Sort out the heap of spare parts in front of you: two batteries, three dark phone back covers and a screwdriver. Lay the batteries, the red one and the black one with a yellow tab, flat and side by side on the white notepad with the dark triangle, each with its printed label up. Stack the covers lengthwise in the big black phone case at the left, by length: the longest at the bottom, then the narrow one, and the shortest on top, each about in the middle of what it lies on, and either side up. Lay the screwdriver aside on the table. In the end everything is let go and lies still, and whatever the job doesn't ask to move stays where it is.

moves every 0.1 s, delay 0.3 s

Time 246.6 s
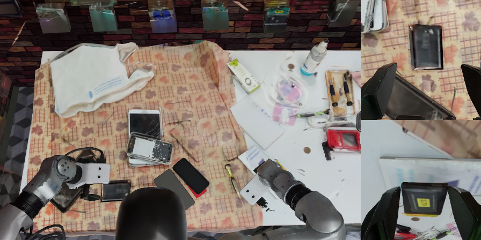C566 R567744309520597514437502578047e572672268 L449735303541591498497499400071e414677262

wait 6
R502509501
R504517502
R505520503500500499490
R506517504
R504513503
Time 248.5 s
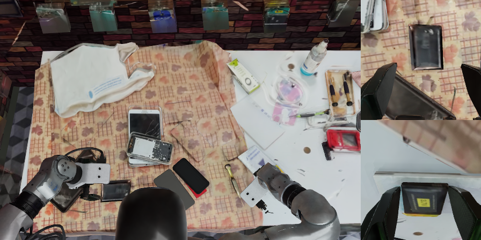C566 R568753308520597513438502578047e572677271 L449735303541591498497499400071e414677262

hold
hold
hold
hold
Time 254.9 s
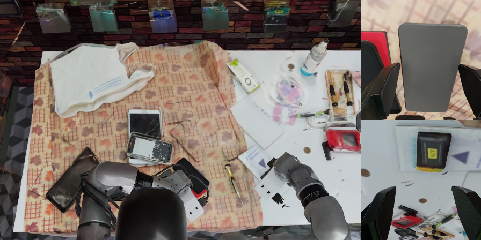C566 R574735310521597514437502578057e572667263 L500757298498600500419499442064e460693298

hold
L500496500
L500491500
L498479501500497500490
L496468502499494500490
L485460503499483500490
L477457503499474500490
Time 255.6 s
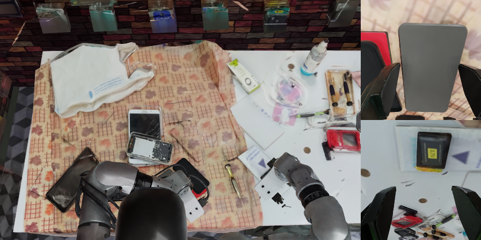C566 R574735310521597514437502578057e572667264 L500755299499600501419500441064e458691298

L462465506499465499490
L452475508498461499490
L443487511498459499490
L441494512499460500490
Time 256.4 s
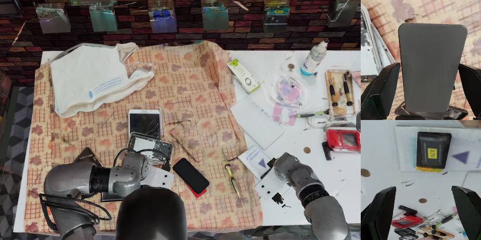C566 R574735310521597514437502578057e572667264 L469738306498600498486498401064e435684291

L440498517501460499490
L440499517501459498490
L446507516501460498490
L451514515501461498490
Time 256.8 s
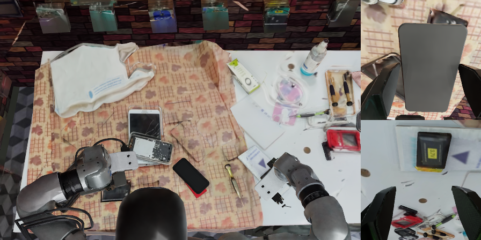C566 R574735310521597514437502578057e572667264 L443739311498600497542498409064e423685281

L466517511501470499490
L478516509502478499490
L490509505501489499490
L495502503501494499490
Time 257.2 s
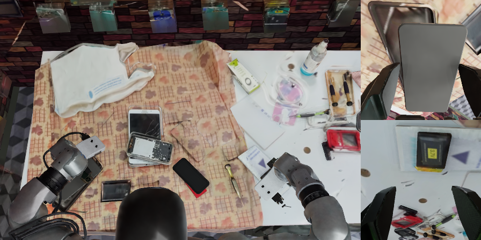C566 R574735310521597514437502578057e572667264 L428744315500600497574498432064e420687278

L498498502
L500498502
hold
hold
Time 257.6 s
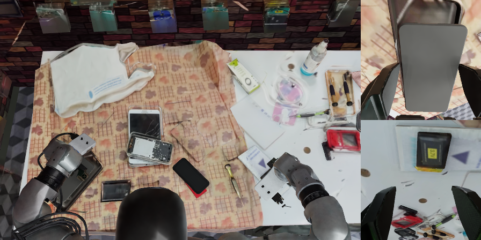C566 R574735310521597514437502578057e572667264 L426746316500600498579498439064e421690278

hold
L499506501
L499514502
L499519502501499499490
L499517503
L499512502
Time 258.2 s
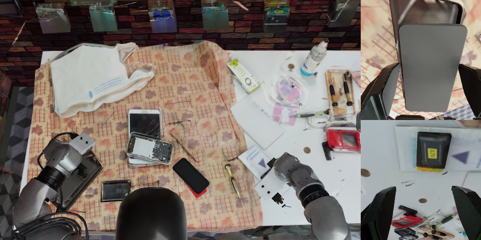C566 R574735310521597514437502578057e572667264 L426748316501600498580498440064e421691278

L499509502
L499506501
L499504500
L499502500
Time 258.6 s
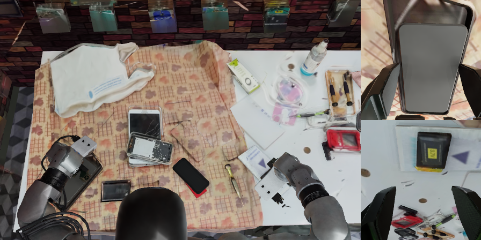C566 R574735310521597514437502578057e572667264 L426753316501600498580498441064e422694278

hold
hold
hold
hold
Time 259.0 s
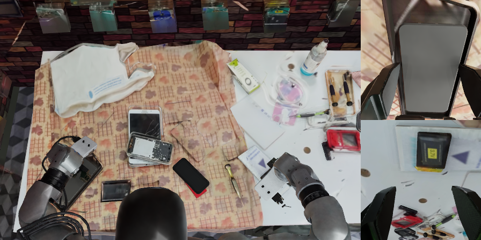C566 R574735310521597514437502578057e572667264 L426754317501600499581498441064e422695278

L500501499500500499514
L500501499500500499510
L500500499500500500507
hold
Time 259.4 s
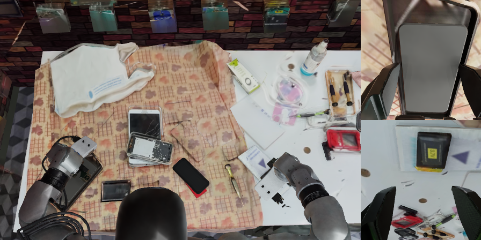C566 R574735310521597514437502578057e572667264 L426755317502600499580498441065e422695278

hold
hold
L499495500
L499491500
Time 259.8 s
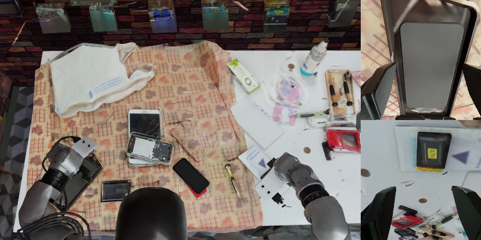C566 R574735310521597514437502578057e572667264 L426755316502600499580498440073e422695278

L503479500500504500500
L508469499500509500500
L522465498500519500500
L534468497500528500500
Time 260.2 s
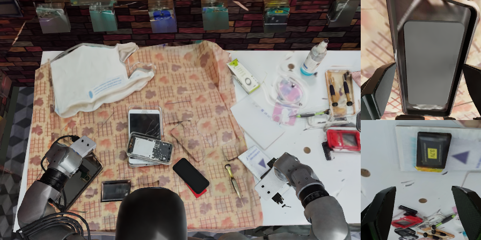C566 R574735310521597514437502578057e572667264 L426751317501600500580499440073e422693278

L549480496499535500500
L557491495499537501500
L563499496500538501500
L564500497501538501500
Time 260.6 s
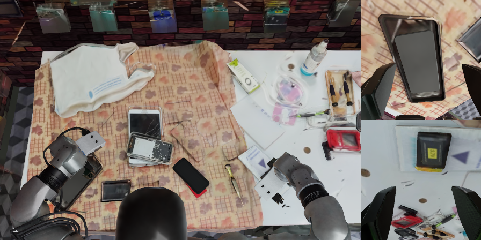C566 R574735310521597514437502578057e572667264 L440739317503600500554498416073e423687282

L564500498501538500500
L564500499501537500500
L563500500501537500500
L563500501502537500500
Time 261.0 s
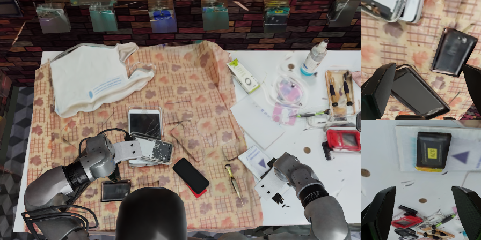C566 R574735310521597514437502578057e572667264 L462738316504600498514498401073e431686289

L562500502502537500500
L563500502501537500500
L558503503501535500500
L554507504502534499500
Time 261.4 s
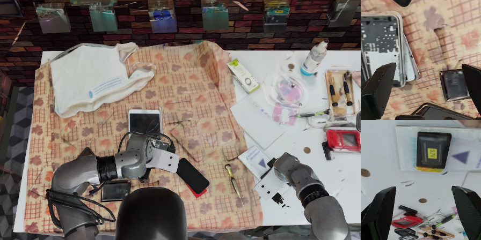C566 R574735310521597514437502578057e572667264 L489739315504600497461499408073e448686296

L537509505502526499500
L523510506502519500500
L509506506502509501500
L504503503501504501500
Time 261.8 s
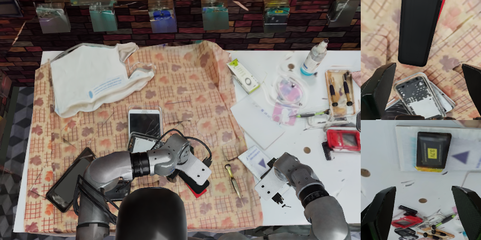C566 R574735310521597514437502578057e572667264 L507742315505600495430500429073e461687298

L500500502
hold
hold
L500507501500501500494
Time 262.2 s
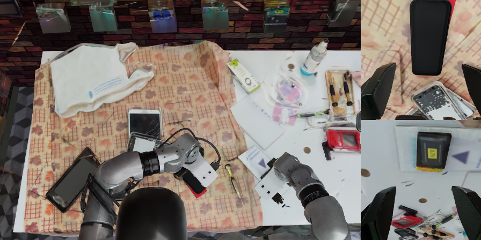C566 R574735310521597514437502578057e572667264 L509743316504600495426500432073e465688298

L500515501500501500494
L499522501
L499525502500501500500
L499522502
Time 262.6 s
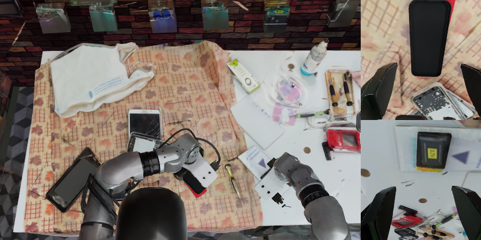C566 R574735310521597514437502578057e572667264 L509746315504600494426499433068e465690297

L500519502
L501513502
L501510501
L501506501
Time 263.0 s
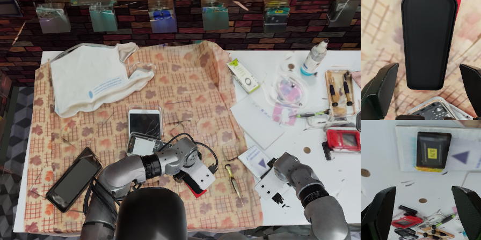C566 R574735310521597514437502578057e572667264 L508754315504600493426499433068e466694297

L501505501
L501502501
hold
hold
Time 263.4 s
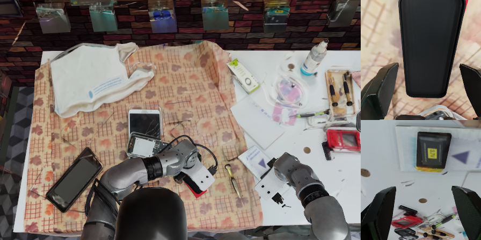C566 R574735310521597514437502578057e572667264 L509756315504600494426499433068e467696296

hold
L500501500500501500460
L500500500500501500460
L500500500500501500460
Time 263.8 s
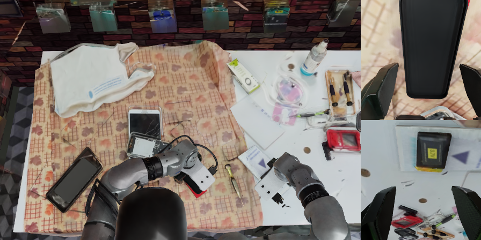C566 R574735310521597514437502578057e572667264 L509756316504600494426499433068e467696296

L500500500500500500460
L500500500500500500460
L500500500500500500460
hold
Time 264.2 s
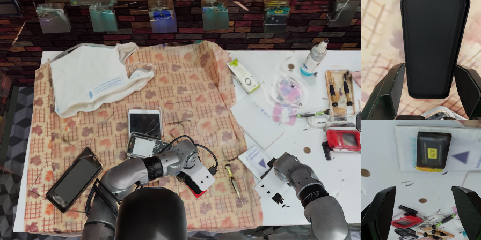C566 R574735310521597514437502578057e572667264 L509756316505600494425499434052e467696296

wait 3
L500496500
L499492500
L498480501500498500490
L497470500500496500490
L488463498500487500490
L479460495499480500490
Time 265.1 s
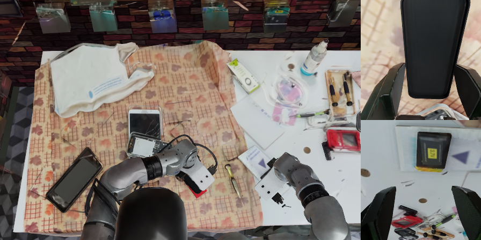C566 R574735310521597514437502578057e572667264 L507752317504600495426500433052e464693297

L464467493499472500490
L454476490499469500490
L445488490500467501490
L442495489500467501490
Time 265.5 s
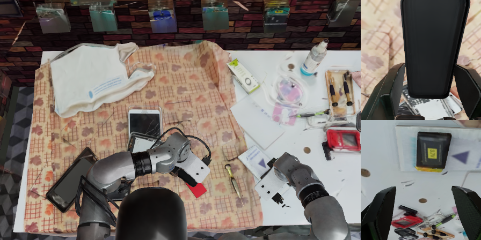C566 R574735310521597514437502578057e572667264 L499741317504600497442500418052e456688298

L440498491500467501490
L440497492500467501490
L440497493500468501490
L440498494500467501490
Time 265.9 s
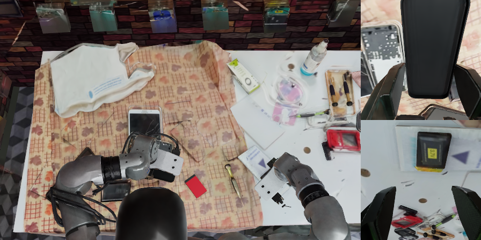C566 R574735310521597514437502578057e572667264 L476739314502600498482498402052e440686294

L440498494500467501490
L440498495501467500490
L440498496501467501490
L440498497500467500490
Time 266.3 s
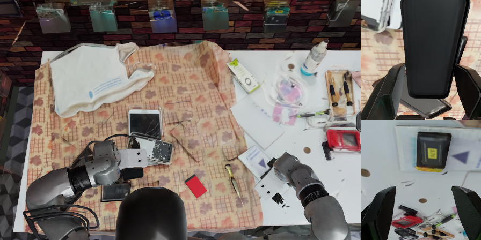C566 R574735310521597514437502578057e572667264 L450739311500600498530498404052e425686283

L446507499500468500490
L451516499500469500490
L468519500501476500490
L478516502501482500490
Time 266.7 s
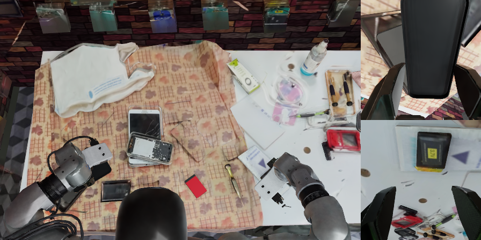C566 R574735310521597514437502578057e572667264 L429741309499600496565498424052e418687274

L491508502501490500490
L495502501501495500490
hold
hold
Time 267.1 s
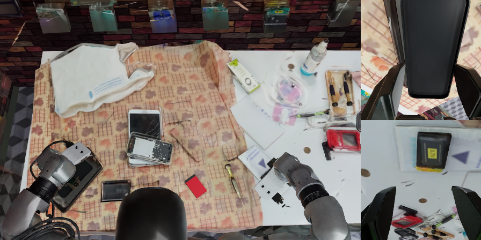C566 R574735310521597514437502578057e572667264 L422746310499600497578499438052e417689272

hold
hold
hold
hold
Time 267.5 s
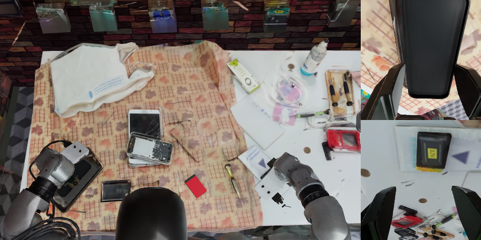C566 R574735310521597514437502578057e572667264 L421746310499600497579499439052e417690272

hold
L499509500
L499517500
L500520501
L500518503
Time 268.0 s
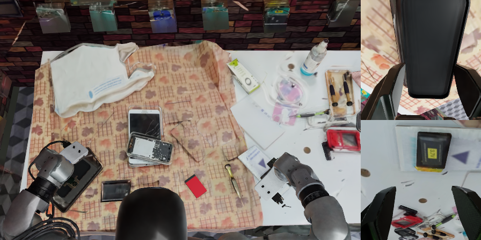C566 R574735310521597514437502578057e572667264 L421748309499600497579499439052e417691272

L500513503
L500509502
L500506502
L501505501
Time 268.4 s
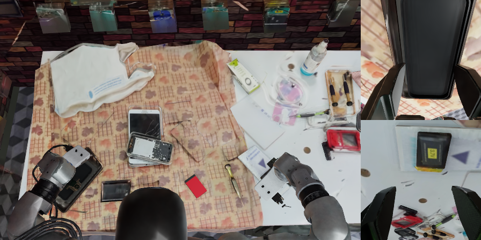C566 R574735310521597514437502578057e572667264 L421754309499600497579499439052e418694272

L501503501
hold
hold
hold
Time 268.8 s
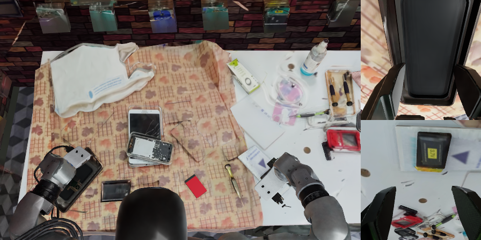C566 R574735310521597514437502578057e572667264 L421755309499600497580499439052e418695272

hold
hold
hold
hold
L500500500500500500514
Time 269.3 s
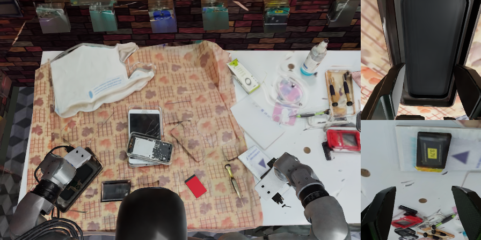C566 R574735310521597514437502578057e572667264 L421755309499600497579499439052e418695272

L500500500500500500510
L500500500500500500507
hold
hold
hold
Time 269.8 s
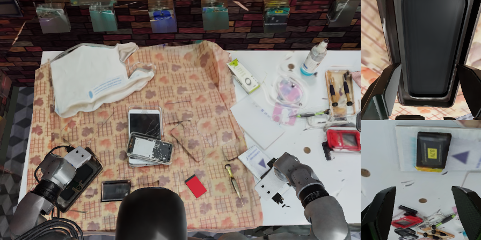C566 R574735310521597514437502578057e572667264 L421755309499600497579499439061e418695272

L500495500
L500491500
L504478499500505500500
L508469497500510500500
L521465494499521500500
L531466491499530501500
L544477487499537501500
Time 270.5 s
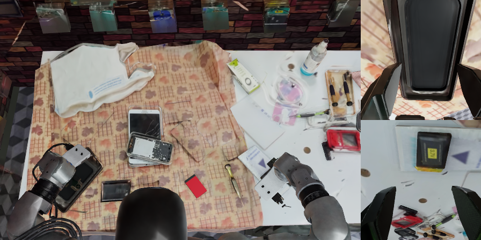C566 R574735310521597514437502578057e572667264 L423746310500600499574500433061e417690272

L553489483498539501500
L555503484498539501500
L551510486499538501500
L534514489500528501500
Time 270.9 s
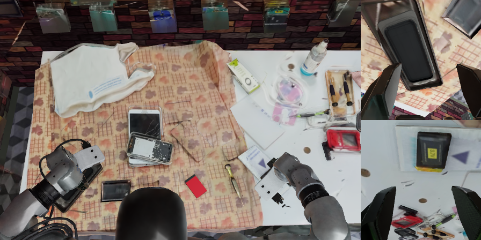C566 R574735310521597514437502578057e572667264 L437738307500600499544499410061e418686273

L522513494500520501500
L509508498501510501500
L503504499501505501500
L500501501
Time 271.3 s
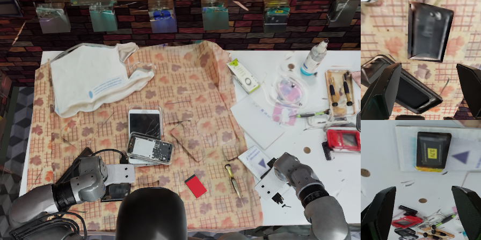C566 R574735310521597514437502578057e572667264 L451742303499600497509498400061e421688278

hold
hold
hold
L499509501500500500516
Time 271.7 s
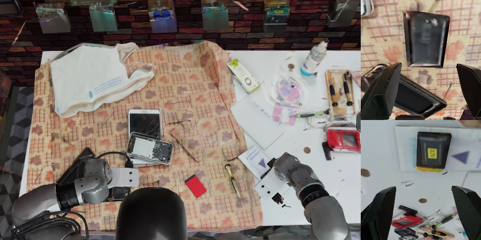C566 R574735310521597514437502578057e572667264 L453743303499600498505498400061e421689279

L499517501500500500516
L499524502500500500509
L499526503
L499523503
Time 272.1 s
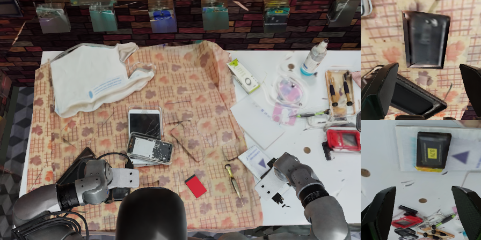C566 R574735310521597514437502578057e572667264 L452747302499600497505497400076e422691279

L499519503
L499513503
L500510502
L500506501
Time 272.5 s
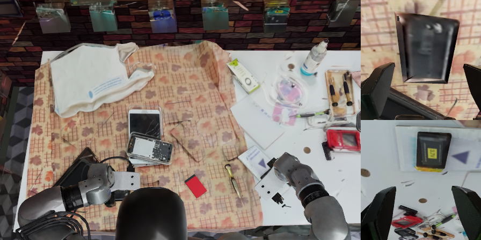C566 R574735310521597514437502578057e572667264 L452755303499600497505498400076e422695278

L500504500
L500502500
hold
hold
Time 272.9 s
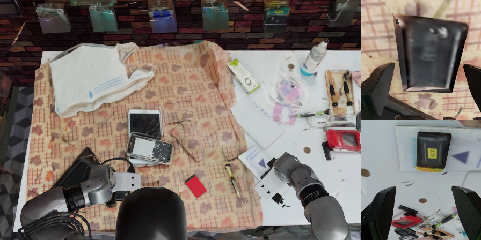C566 R574735310521597514437502578057e572667264 L452757303498600498505498400076e423697278

hold
L500501500500501500460
L500501500500501500460
L500501498499500500460
L500501498499500500460
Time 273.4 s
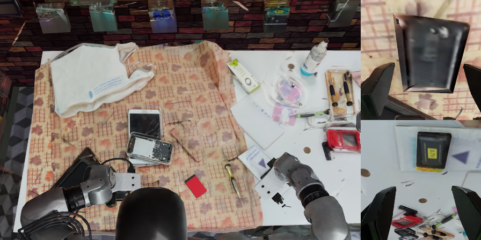C566 R574735310521597514437502578057e572667264 L452757304498600499505499400063e423697278

L500500499499500500460
L500501498
hold
hold
